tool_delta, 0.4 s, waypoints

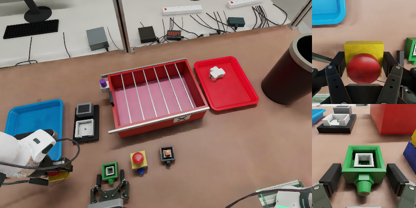R -199 779 91, -18 34 92, 98 0 19, 82. L -363 668 86, 0 100 0, 98 0 19, 63. Camera 790, -1 88 48, 100 1 0

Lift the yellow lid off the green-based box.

R597517466498493500501 L500500500500500500460
